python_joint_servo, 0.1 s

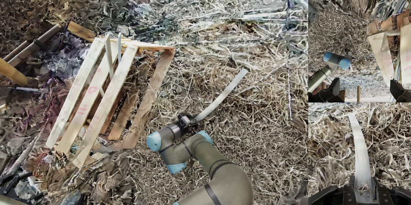R joints 125 -60 115 -159 -140 -100, 510 77 54, 57 -54 -63, -74 -66 -10, 32. L joints 168 -85 67 -40 -133 134, 127 573 470, 59 -52 -62, 66 75 0, 88. Camera 156 -5 1124, 37 27 -89, 11 -96 -25
right.servo_j([2.188, -1.045, 1.999, -2.773, -2.438, -1.739])
right.gripper.move(0.032)
left.servo_j([2.932, -1.482, 1.174, -0.697, -2.317, 2.338])
left.gripper.move(0.088)

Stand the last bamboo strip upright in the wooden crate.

right.servo_j([2.189, -1.132, 1.981, -2.673, -2.438, -1.737])
right.gripper.move(0.000)
